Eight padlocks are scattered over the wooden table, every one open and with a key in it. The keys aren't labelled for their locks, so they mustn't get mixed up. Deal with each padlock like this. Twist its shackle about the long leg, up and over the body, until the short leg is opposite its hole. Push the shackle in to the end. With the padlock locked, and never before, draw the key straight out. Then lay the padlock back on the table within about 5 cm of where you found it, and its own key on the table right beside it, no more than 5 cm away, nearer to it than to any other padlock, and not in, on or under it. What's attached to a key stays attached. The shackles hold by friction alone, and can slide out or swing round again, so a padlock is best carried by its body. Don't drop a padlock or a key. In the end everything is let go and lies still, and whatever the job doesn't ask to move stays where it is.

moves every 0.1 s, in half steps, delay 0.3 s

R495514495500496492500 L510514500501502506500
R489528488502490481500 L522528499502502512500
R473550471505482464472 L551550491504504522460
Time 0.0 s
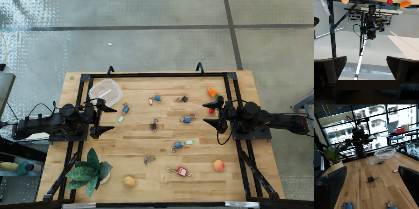C566 R552711333401500510510524597080 L449712327600500494506510599080

R460568457508474449472 L576564480506508529460
R453574449511472445483 L588568473509508533460
R450572447513474444500 L592568469509506535460
R450572445513476444500 L591570467510506537464
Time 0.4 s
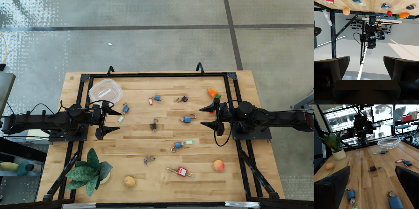C566 R547721327403523500504520598055 L458720326598515491508509599048

R448572446514478442500 L591564465509506535479
R448570446517478443500 L593564464509506535500
R450570445519480443500 L592564462509506535500
R455564450518484449500 L581558469509504533500
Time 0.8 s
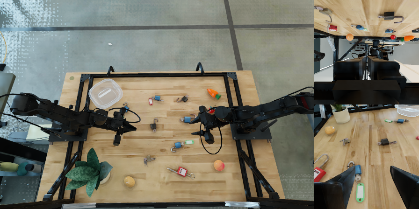C566 R538737316422561487493512599053 L476735319590541487511505599000

R458556456517484456500 L572550473508504529500
R471540469512490471500 L550536484504502520500
R482526481508494480500 L532522489502502512500
R492512493504498491500 L516510497
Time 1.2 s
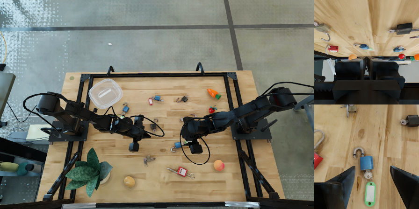C566 R530749307447584487484505599053 L491746313579560488514502599000

R498502498 L506502499
hold
hold
R498514502
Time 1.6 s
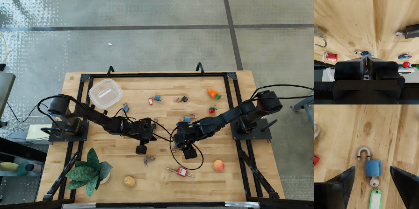C566 R527754304459590490481502598053 L496750312574566488515502599000

R497530505
R497538505
R496536503
R498526502502498500493
R500516502502498500493
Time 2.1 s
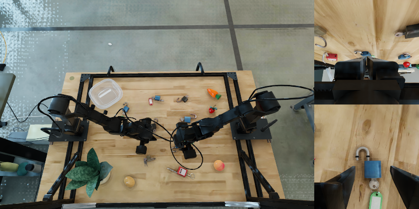C566 R527758304458590490481502598053 L496750312574566488515502599000

R500508502500500498468 L505502497
R502504500500500498471 L511504492
R500502500500500500482 L521506483499500496500
R500500500500500500489 L530508479499500494500
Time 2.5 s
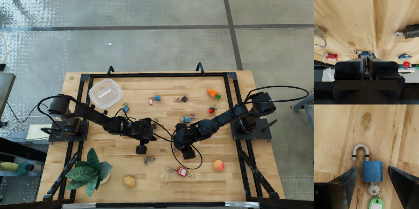C566 R526762305459591490480501598042 L497750311574566488515502599000

R500494500498506502489 L532510477500500492500
R500490500499510504489 L532510477500500492500
R500482500497526523490 L532512477499500494500
R498476502496540542490 L532512479499500494500
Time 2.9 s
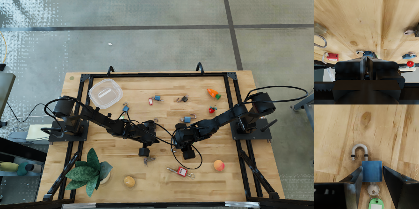C566 R527762305459591490480502598030 L501752308576564487516501599000

R498478502498542547490 L531510483499498494500
R498480500500536547490 L528508486
R500488500501524526490 L521502494499500496500
R500494502500516510490 L514500497
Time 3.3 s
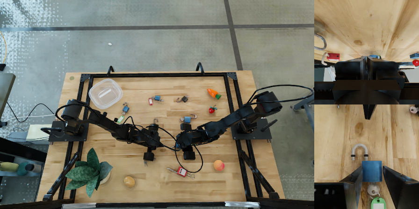C566 R526759305442581498499502600030 L507755304578561487516501599000

R498500502500508500490 L506502501
L504498499
hold
hold
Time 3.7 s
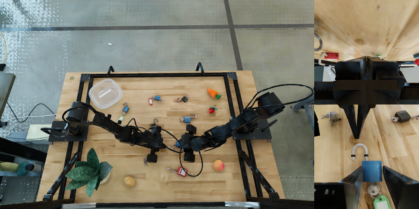C566 R526757305430571509515502599030 L511756302580559487515501599000

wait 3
L515506495
L532510489
L537506490
L529504494
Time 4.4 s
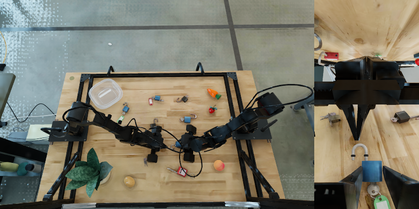C566 R526757305430571509515502599030 L512756302580559487515501599000

L520488496
L512472498
L509464504
L510464508
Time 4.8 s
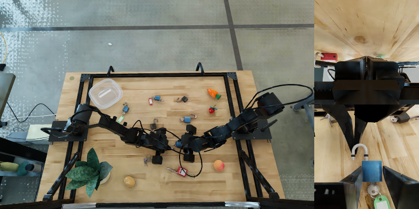C566 R526757305430571510515502599030 L518757300580559487516501599000

L510472518
L508476527
L505488534
L503498534
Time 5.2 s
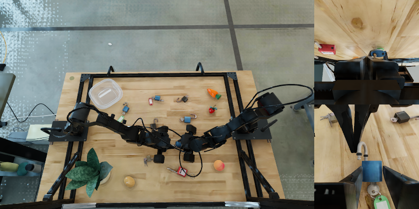C566 R526757305430571510515502599030 L520751301580559487516501599000

L498510529
L495514526
L495512513
L494508501
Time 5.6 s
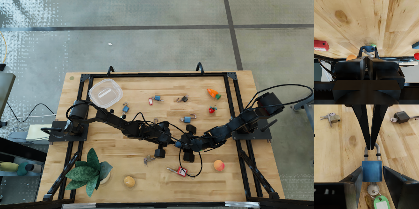C566 R526757305430571510515502599030 L520749308580559487516501599000

L489502496
L481496496
L477500497
L479504498
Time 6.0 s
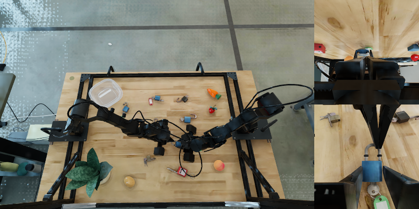C566 R526757305430571510515502599030 L519751309580558487516501599000

L496504499
L510504498
L520506496
L522510497
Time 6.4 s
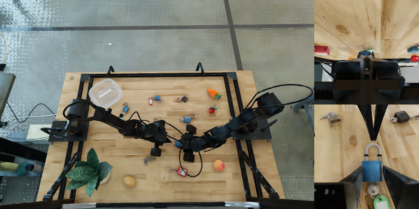C566 R526757305430571510515502599030 L516751309580559487516501599000

L514506499
L504502499
hold
R498496500
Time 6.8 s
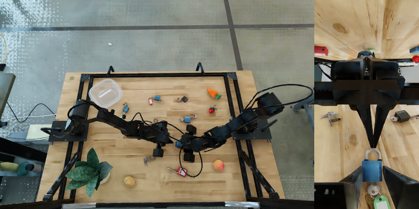C566 R526758305431572509515501599030 L519753308580559487516501599000

hold
L486502503
L472504504
R500504498498500490490 L477502505
R502514500498500480490 L486500503
R504522499494498462490 L498498500
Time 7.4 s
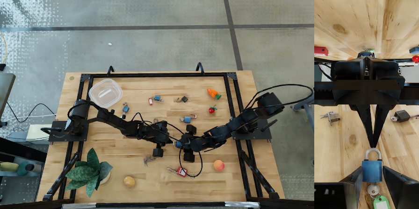C566 R525757305430571510515502599030 L516753309580559487516501599000

R504528499491498449490 L504500499
R502524500493500457490 L514502497
R504518499496500472490 L520506498
R504510499500500488514 L522508497
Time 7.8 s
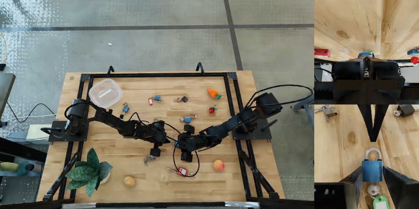C566 R525760305448585507516502599030 L515753309580559487516501599000

R504506499499498496510 L522510497
R510504500500500500507 L522508497
R516504499500500502500 L522506497501498504500
R528502496501500506500 L530502496502498510500
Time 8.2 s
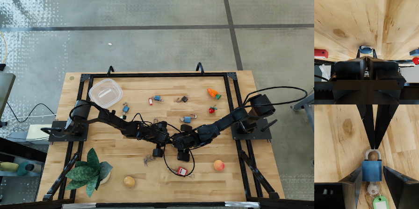C566 R525762305457590505516502599040 L519755308580559487516501599000

R538504496502500510500 L536502495501500514500
R535508499502500508500 L526508497500500510500
R525510501501500506500 L512512498
R514508499502500502490 L504512499
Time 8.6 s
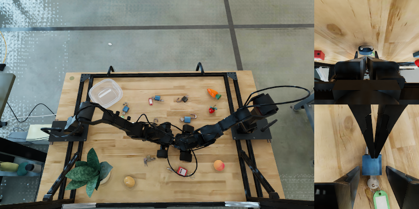C566 R530762304453588506516502599040 L525756307576564488515501599000

R508506498502500500490 L502508500
R504506501500500498494 L500506500
R504504501 L498506500
R506506501 L498504500
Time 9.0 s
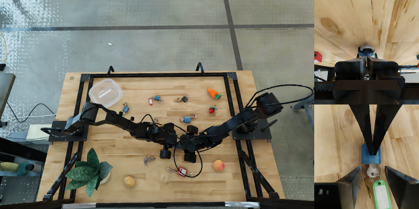C566 R532762304450586507516502599031 L527758307576564487516501599000

R504504499 L498504500
R504504499 L498504500
R504502501 L498504500
L498504502
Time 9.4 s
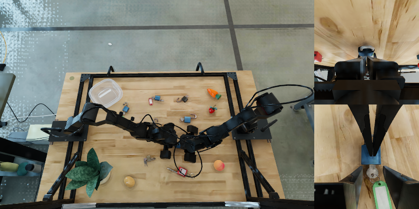C566 R532762304450586507516502599031 L527758307576564487516501599000

L498504500
hold
hold
R500500498500502500491 L500502500
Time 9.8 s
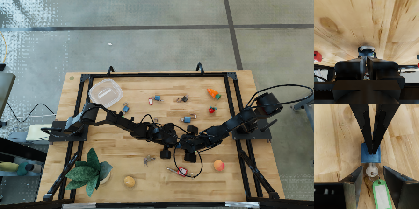C566 R533763304450587507516502599031 L527758307576564487516501599000

R500500498500502500491
R499500496500500500480
R500502498500500500485
R500500500500502500489
R500500500500500500489
R500500498500500500489
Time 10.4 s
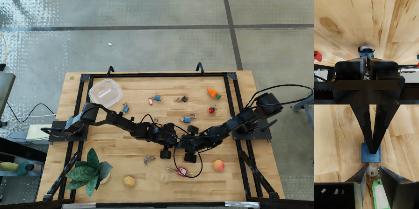C566 R533763304451587507517502599020 L527758307576564487516501599000

R506500499
R510502498
R518502498
R524500497
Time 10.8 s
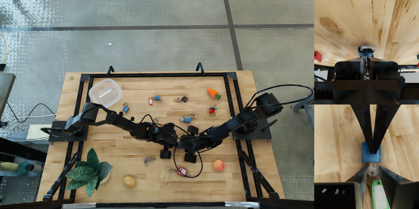C566 R533763304450587507517501599019 L527758307576564487516501599000

R524502497
R520502498
R512502500
R504500501
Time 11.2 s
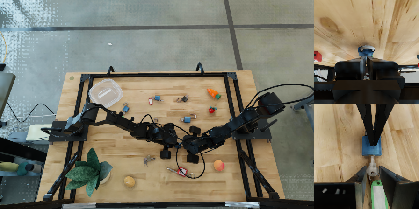C566 R536763303450587507517502599019 L527758307576564487516501599000

hold
hold
R502500500500500500514 L502494500
R502500502500500500513 L502488500
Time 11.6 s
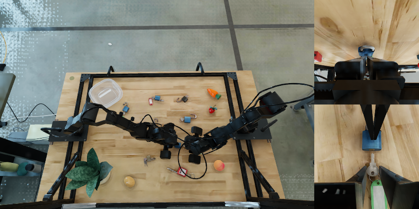C566 R538763303450586507517502599019 L527758307576564487516501599000

R502498502500500498510 L498482500
R500496500 L496474501
R503478504500498502500 L501468506500500502500
R506462511501496506500 L506464511501498504500
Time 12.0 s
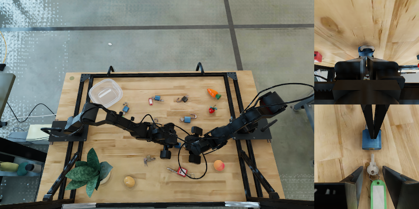C566 R538763303451587507517502599029 L526758307575565487516501599000

R524442536502486512470 L520460535501498506540
R539432561503478516470 L530454555502496508540
R552444583502474518482 L536462572502494510540
R558462590500472518500 L536476572502494512529
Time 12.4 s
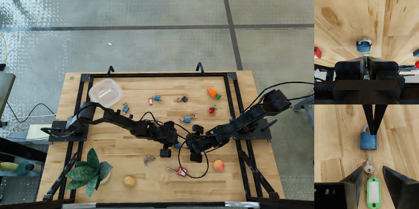C566 R539757305449586506515502599024 L526753309572568489514501599004

R563482595500472518500 L537488572500496512516
R563488597500474520500 L538494574500496512506
R563498595498474521500 L538498574502496512500
R563504595498472521500 L538500574502494512500
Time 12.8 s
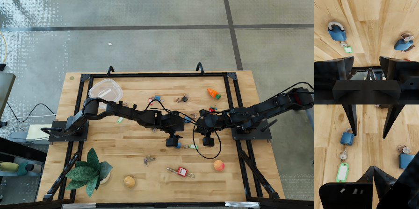C566 R550747322438579497497502600000 L533749323566574492510501599054

R555506587498476521500 L534502566502496510500
R547506580498480519500 L531502559502496508500
R534508554496486511500 L522502538
R520504537500490508500 L515496523500498502500
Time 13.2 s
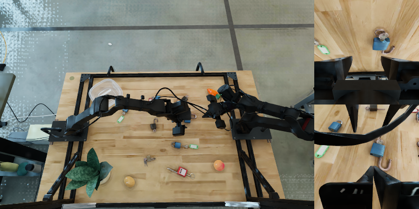C566 R564747343428568483477500597000 L540751339558581495506502600057

R509504514 L508494509
R501500506 L505490505
L502492502
L504492501
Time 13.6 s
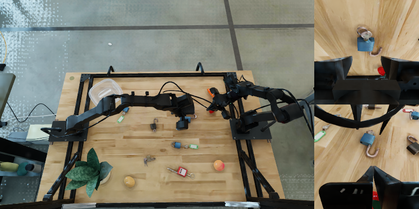C566 R569749351427564476470501595000 L543753344555584496505502600057

L504492501
L504488501
L502492500
L502494498
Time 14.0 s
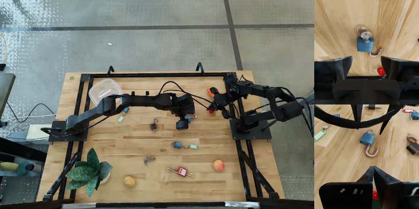C566 R569749351427564476470502595000 L543753344555583496505502600057

hold
hold
L500516498500504500500
L497534496500506498500
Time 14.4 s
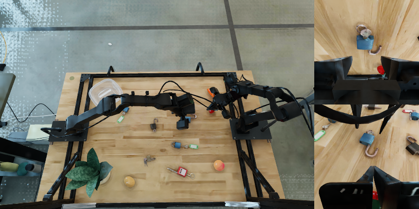C566 R569749351427564476470501595000 L543752344556583496505501600057

L497544495
L495544497500504500500
L499528496500502500494
L500520498500500502494
R494502501 L500510500500500502468
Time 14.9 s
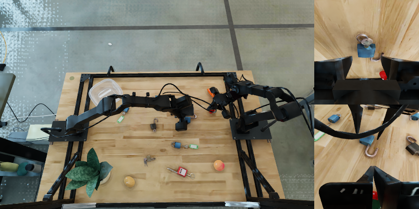C566 R569749351427564476470501595000 L542758344556582494508502600057

R488504502 L500504500500500500471
R475510505499500504500 L498502500500500500483
R463514510497500507500 L498504500500500500489
R460516512497500507500 L496496501500494498489
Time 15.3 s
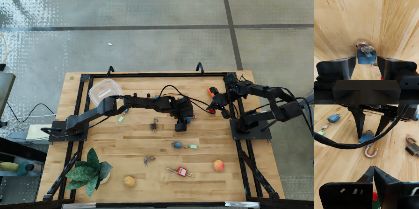C566 R568749352427564476470501595000 L542761344556583494509502600038

R462516512 L494492499499488496489
R461518510499502504500 L487486499499472478490
R461518510499500504500 L484476499500458459490
R464516505499500504500 L484476499502456451490
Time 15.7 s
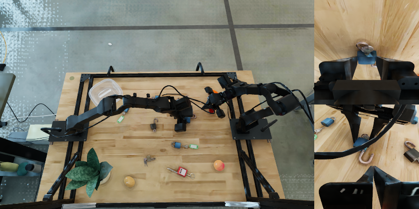C566 R560752354424560475469501595000 L541761344557582496505502600035

R466510503499500504500 L484480501505460454490
R477506499 L488490500503472475490
R485502499 L492494502500482492490
R494502499 L498494502500494498490
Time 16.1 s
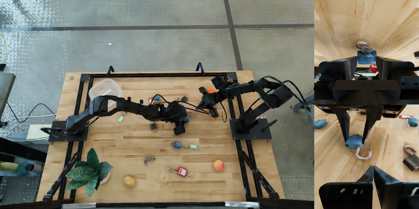C566 R554755355423558475470501595000 L539757343575565514481501598035

hold
hold
hold
hold
